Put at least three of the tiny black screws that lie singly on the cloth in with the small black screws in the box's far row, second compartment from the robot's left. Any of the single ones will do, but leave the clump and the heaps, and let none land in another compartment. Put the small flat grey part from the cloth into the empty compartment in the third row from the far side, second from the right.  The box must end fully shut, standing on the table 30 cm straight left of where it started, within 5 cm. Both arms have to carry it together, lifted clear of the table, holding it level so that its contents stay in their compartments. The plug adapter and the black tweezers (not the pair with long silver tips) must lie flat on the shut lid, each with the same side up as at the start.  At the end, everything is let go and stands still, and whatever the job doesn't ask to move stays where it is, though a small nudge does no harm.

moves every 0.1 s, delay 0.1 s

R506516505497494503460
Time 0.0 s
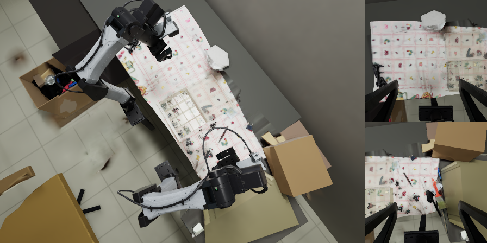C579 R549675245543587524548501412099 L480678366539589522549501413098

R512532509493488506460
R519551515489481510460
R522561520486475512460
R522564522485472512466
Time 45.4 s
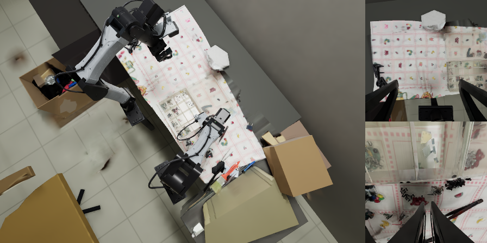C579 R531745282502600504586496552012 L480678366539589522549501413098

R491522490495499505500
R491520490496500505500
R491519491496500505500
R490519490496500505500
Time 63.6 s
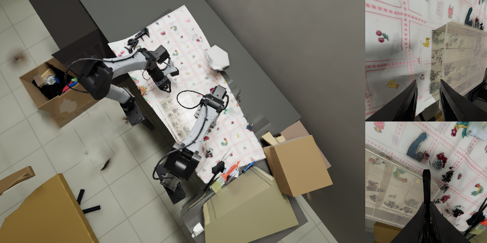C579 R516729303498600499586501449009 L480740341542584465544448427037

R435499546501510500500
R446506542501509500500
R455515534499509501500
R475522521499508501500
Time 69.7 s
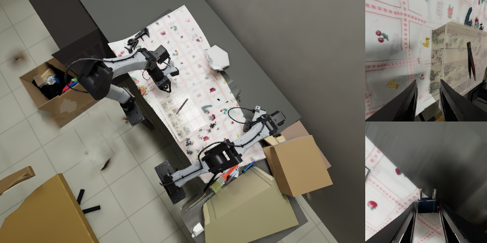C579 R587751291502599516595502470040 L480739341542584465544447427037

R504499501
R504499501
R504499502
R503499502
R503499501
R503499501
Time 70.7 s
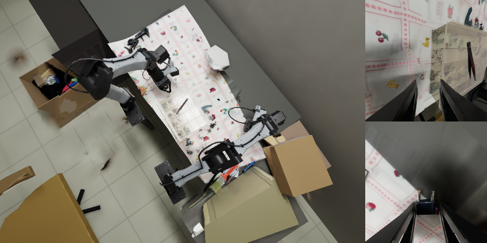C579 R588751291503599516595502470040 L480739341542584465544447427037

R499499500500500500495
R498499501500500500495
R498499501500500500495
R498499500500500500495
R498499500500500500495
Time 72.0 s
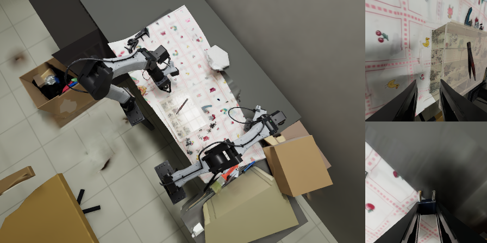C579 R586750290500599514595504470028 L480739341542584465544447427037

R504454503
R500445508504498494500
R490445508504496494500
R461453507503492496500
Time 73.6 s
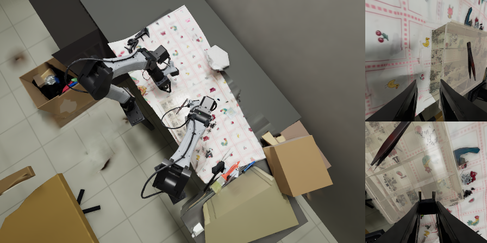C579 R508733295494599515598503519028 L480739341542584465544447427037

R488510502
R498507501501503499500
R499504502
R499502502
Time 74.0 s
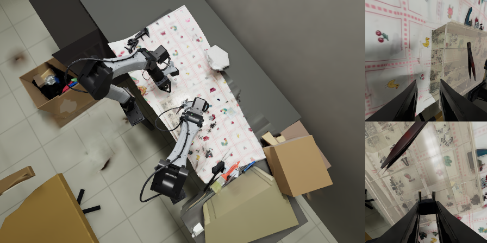C579 R506737295495599515598503517028 L480739341542584465544447427037

R499501503
R498500503
R499499503
R499499503
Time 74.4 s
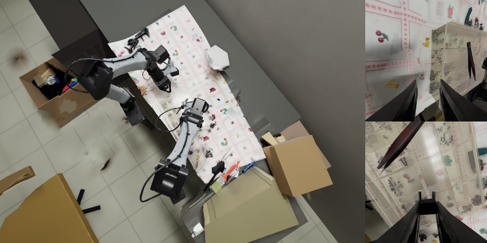C579 R507737295495599516599502517028 L480739341542584465544447427037

R498499502
R498499502
R498498503
R499498503
R500498502
R500498502
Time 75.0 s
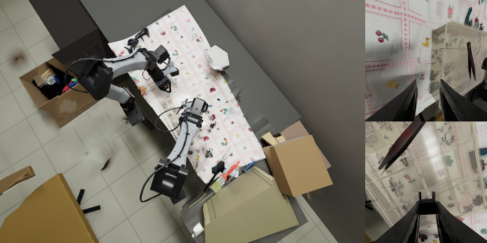C579 R506737295495599516599502516028 L480739341542584465544447427037

R500498502
R501498502
R501498502
R501498502
R501498502
R501498502
R501498502
R501498502
R501498502
hold
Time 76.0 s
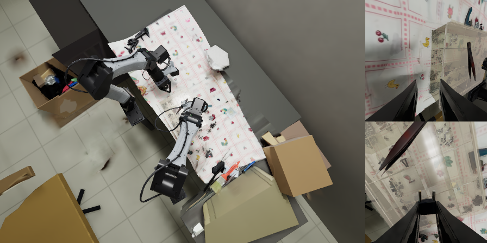C579 R506737296495599516599502516028 L480739341542584465544447427037

hold
hold
hold
R500500499500500500540 L501501499500501500463
R500499499500500500540 L502503498500501500463
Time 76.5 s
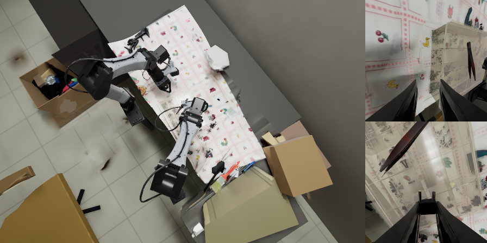C579 R506737296496599516599502516048 L480739341542584465544447427012

R500487499500499500540 L503506497499501501488
R500476499501499500529 L504508495
R512477483514489504518 L505509495
R523482466527480507500 L505511494499501501500
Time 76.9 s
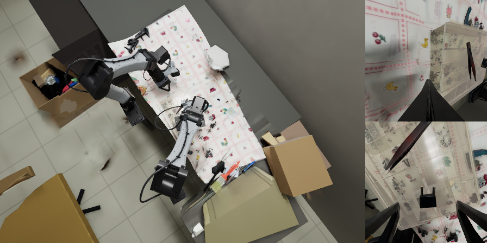C579 R510731293494597521598502518095 L481741340542584465542448426000

R524499451533472510500 L505511495
R514515453536465512500 L505511494
R495531476527468510500 L504511495
R484536498521474506500 L504511495498501502500
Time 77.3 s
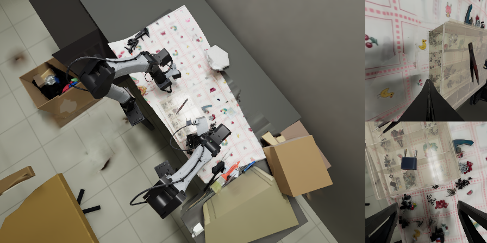C579 R520735278482588543594502535095 L483743338542583465541448425000

R477534509513483504500 L503511495498501502500
R478531505507491506500 L503510495
R481519501504495506500 L502507496
R483511498502496506500 L501506498
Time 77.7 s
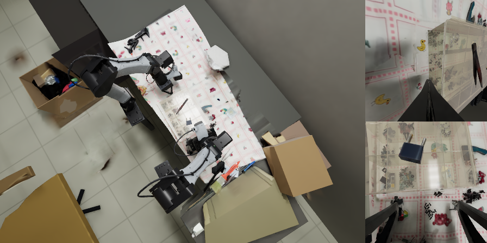C579 R518744281476584549588498547095 L483744337541583463540447425000

R485506498502497505500 L501505499
R486505498502498505500 L501505499
R486506498501498505500 L501504499
R486506498501498505500 L501504499
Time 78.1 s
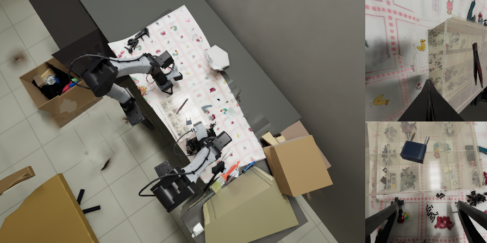C579 R517745281475583549588499547095 L484745337541583463541447425000

R489504498501498504500 L500503499
R494502499 L500502499
R497501500
hold
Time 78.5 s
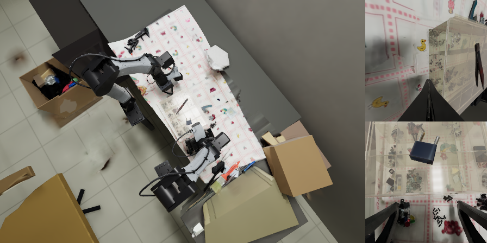C579 R515746281471582550587502549095 L484745337541583463541447426000

hold
hold
hold
R498500505 L503501495
R494500511 L506501490
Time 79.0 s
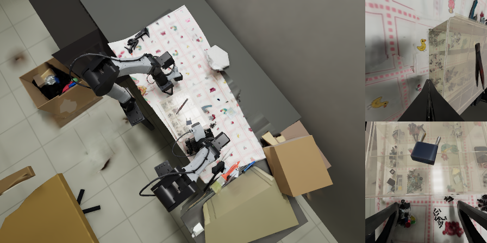C579 R514746282471581550587500550096 L484746336541583462540447425000

R488494516504498503500 L507495481495501498500
R484487518508498507500 L508489476489503495500
R479479522513495511500 L510481470484505491500
R473471528518492513500 L513474461479507487500
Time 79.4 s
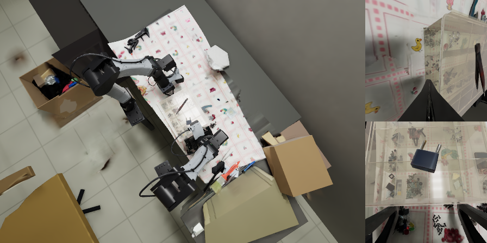C579 R513746284471581550587500550096 L485746335540584463542447426000

R473462528519492513500 L514465461479507486500
R473453529519492513500 L515457462479507486500
R473444529519492513500 L517447463480507485500
R477434532521493512500 L521438466481507483500
R482433536523493509500 L526437470482507480500
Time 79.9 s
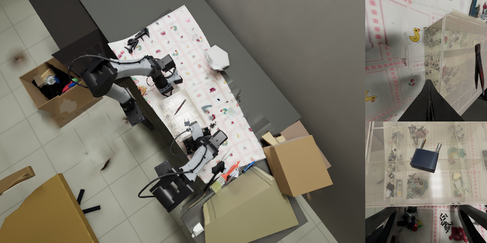C579 R511743282467582547586506550096 L482743332536585460544447427000

R483436536524493509500 L527442471483507480500
R481445534523493510500 L524451469482507481500
R480451534523493510500 L523457468481507481500
R480453534523493510500 L523459468481507481500
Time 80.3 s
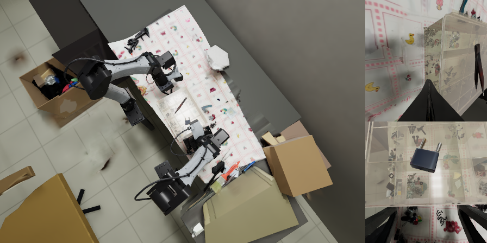C579 R512739282468582548587505550096 L483738333537585461544448427000

R479453533523493510500 L523460468481507481500
R479453533523493510500 L523460468481507481500
R480454533523493510500 L523460467481507481500
R479454533523493510500 L523460467481507481500
R479454533522493510500 L522460467481507482500
R475454539522492510500 L519461474481507482500
R471454545522492510500 L516461482482506481500
R462452559522491510500 L510464498483505480500
R456452569521491510500 L507467510484504480500
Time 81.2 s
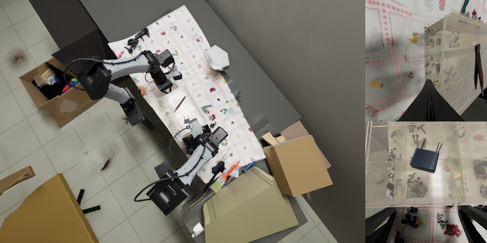C579 R509738286469582548586503551096 L480737337536585462546448428000

R448452578519491512500 L502471523486504479500
R442453583516491513500 L500472532489504478500
R437454588515492514500 L497475538491505478500
R435454589514493513500 L496477542493506479500
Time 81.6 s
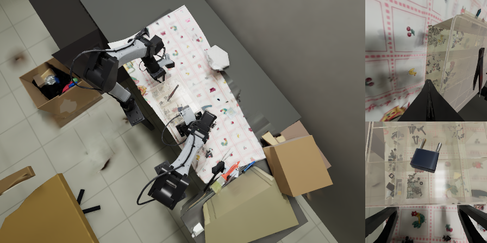C579 R500737304471582548585500553096 L470737354536585461550447432000

R433453589514493513500 L495479542493506480500
R433452588515493513500 L495482542494505481500
R433451586515493512500 L495484541495505482500
R433450584516492512500 L495485539495504483500
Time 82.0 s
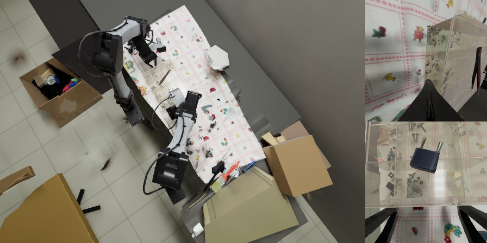C579 R489738325471583547586501551096 L460736376538584460548445431000

R436452580516492511500 L496487535495504485500
R437455576516491511500 L498490531494504486500
R443460566517491510500 L503496520493503487500
R447464558517491509500 L507501511493502488500
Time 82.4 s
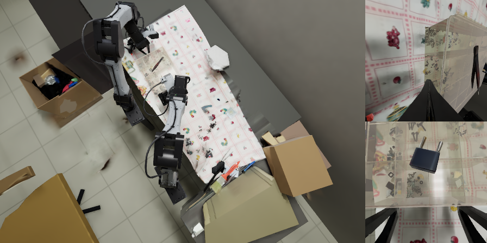C579 R479740342470583547587502550096 L451737393539583461545446429000

R454466546517491509500 L513504498492502488500
R459467541517490509500 L517505491491501489500
R463464537518490509500 L520506486491501489500
R464461536519490508500 L521507484491500489500
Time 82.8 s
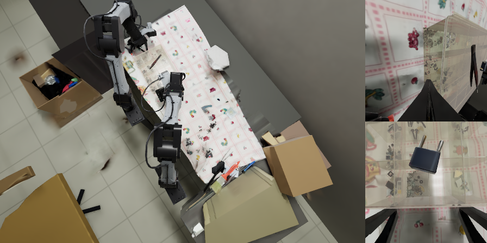C579 R477746346470583547587503549096 L449743397539583461542446427000

R465465532517490508500 L520507480489500490500
R465471528515490508500 L519508475487500491500
R465474524513490507500 L519505474487500491500
R466477522512490507500 L519501472486500491500
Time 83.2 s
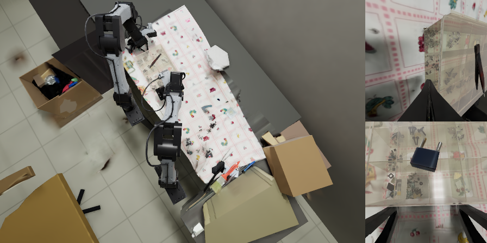C579 R477746348470581550587502549096 L449746399539585463542448425000

R466476521511491507500 L519500471486500491500
R466476521511491507500 L519500471486500491500
R466476521511491507500 L520500471485499491500
R466475521511490507500 L520500471485499492500
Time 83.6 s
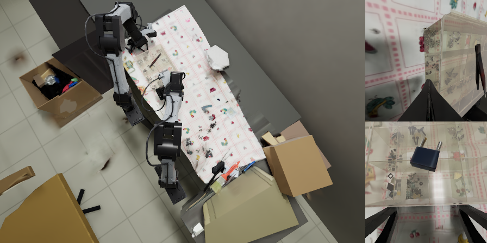C579 R477746348470581550587502549096 L449746400539585464541449425000

R466476520511490507500 L520500471485499492500
R466475521511490507500 L519500471485499491500
R466475521511491507500 L519500471485500491500
R466475521511491507500 L520500471485500491500
R474482516508493505500 L515500478489499493500
R483490511505495503500 L509500485492499495500
R491495505501498501500 L505500492495499497500
R498501500498500499500 L500500497498499498500
R502501495 L496499502498499499500
R507500491498501499500 L493498507499499499500
R511493487 L491491513503500501500
R514482486 L490483518507500503500
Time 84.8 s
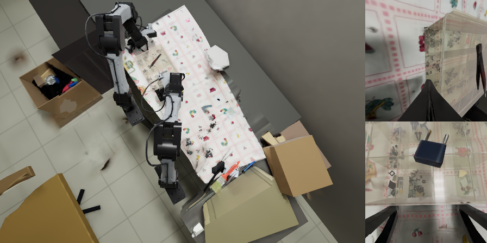C579 R476749345469583546586504550096 L449747399539584462542447426000

R514465488502501498500 L488471520513500506500
R516452491504502498500 L486463519516500508500
R515450496506502498500 L487458517518500509500
R514454500506502499500 L489456517519499509500
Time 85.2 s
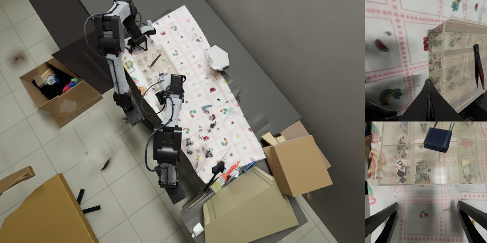C579 R477742340469584544586505551096 L447741403534589470543457421000

R512466503505502499500 L491468513514499507500
R511473507506502499500 L493479510509499505500
R510473510507502498500 L495486508506500503500
R510473510507502498500 L496488508505500502500
